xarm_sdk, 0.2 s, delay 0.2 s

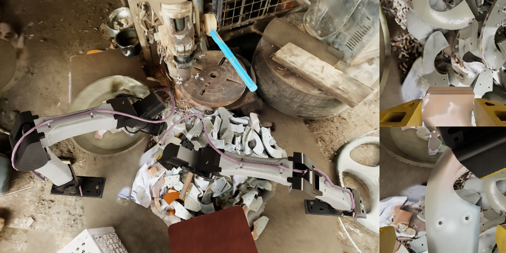R 152 128 254, 46 59 -66, 82 -57 6, 78. L 233 186 247, 21 -20 -96, -30 -95 13, 39. Camera -81 0 1021, 39 7 -92, 7 -100 -4
right.set_servo_cartesian([152.1, 128.0, 253.9, 175.3, -48.2, 58.4])
right.set_gripper_position(703)
left.set_servo_cartesian([233.4, 186.0, 246.9, 172.4, -15.1, -15.6])
left.set_gripper_position(351)

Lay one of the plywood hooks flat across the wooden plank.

right.set_servo_cartesian([154.6, 123.6, 249.4, 174.6, -47.2, 58.6])
right.set_gripper_position(701)
left.set_servo_cartesian([233.4, 186.0, 247.1, 172.4, -15.1, -15.6])
left.set_gripper_position(0)
